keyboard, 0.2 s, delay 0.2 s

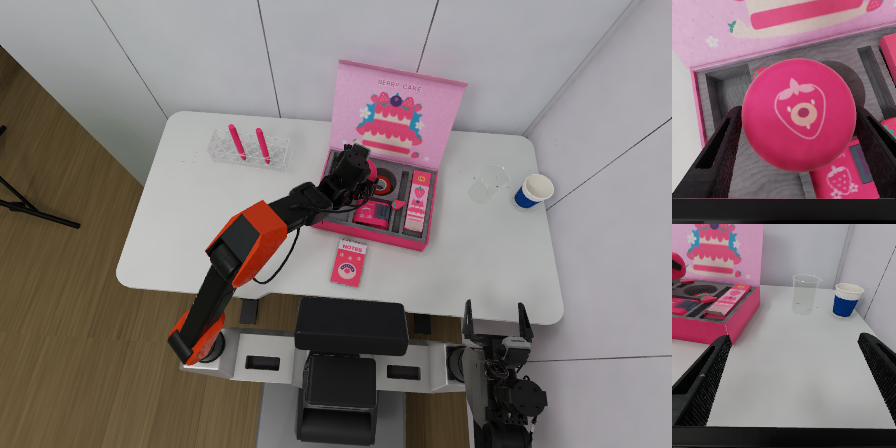R 355 758 126, 7 -4 100, 99 -8 -7, 100. L 75 783 466, 38 56 73, 89 0 -46, 84. Camera 907, 2 92 39, 100 -2 0

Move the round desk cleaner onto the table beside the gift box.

L> a26 r3 s5 x12
